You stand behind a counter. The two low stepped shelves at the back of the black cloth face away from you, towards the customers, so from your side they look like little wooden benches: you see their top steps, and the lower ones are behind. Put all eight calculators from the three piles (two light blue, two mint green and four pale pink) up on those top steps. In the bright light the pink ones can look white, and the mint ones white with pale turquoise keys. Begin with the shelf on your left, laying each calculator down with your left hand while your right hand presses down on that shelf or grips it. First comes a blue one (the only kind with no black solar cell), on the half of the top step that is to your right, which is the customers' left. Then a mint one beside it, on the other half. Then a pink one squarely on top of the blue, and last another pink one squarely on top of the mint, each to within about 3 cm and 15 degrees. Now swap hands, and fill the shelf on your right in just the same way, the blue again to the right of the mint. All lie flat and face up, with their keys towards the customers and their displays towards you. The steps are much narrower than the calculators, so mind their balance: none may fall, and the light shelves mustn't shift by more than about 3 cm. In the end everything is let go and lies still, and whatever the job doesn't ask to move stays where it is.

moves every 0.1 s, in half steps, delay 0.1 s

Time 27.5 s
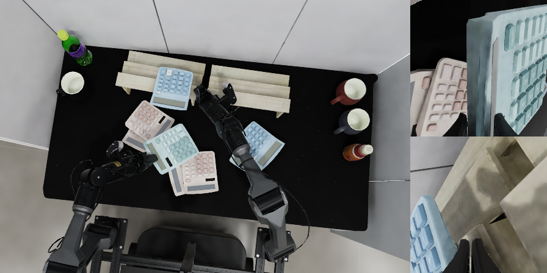C583 R493819334456559568532581450000 L454803273566567534554426540013

R500512496 L433416543512460497490
R500512496 L438430553512460497490
R500512496 L457446540510472497490
R500514496 L460456551510472497490
R500514496 L459464565510470497490
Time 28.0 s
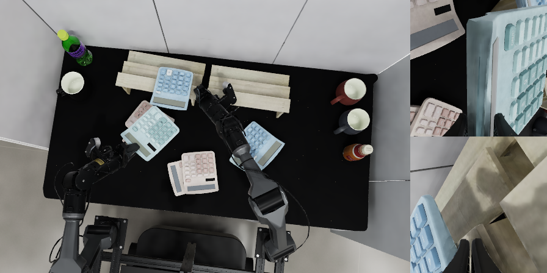C583 R493819334456559568532581450000 L444795281557566549545425549013

R500512496 L459466569510470497490
R500512496 L458470576512468497490
R500512496 L458474580512468497490
R500514496 L458476582512466497490
R500512496 L461480585510466497490
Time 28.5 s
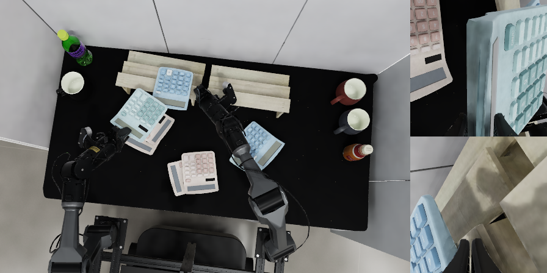C583 R493819334456559568532581450000 L436795296545566560534425557013

R500512496 L463484587510466497490
R500514496 L467488589512466497490
R500514496 L480496582510470497490
R500512496 L492500571510474497490
R500512496 L497498560508478497490
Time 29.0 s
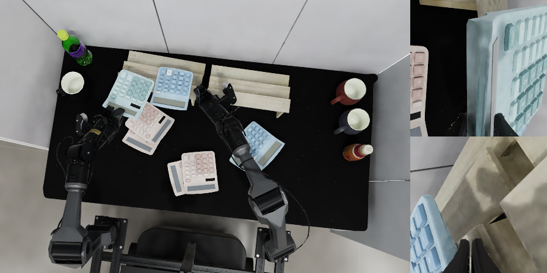C583 R493819334456559568532581450000 L431801312531567568522426563013

R500514496 L498492550510482497490
R500514496 L497480538510486499490
R500512496 L502478530510490499490
R500512496 L506476524510492499490
R500512496 L508476521510492497490
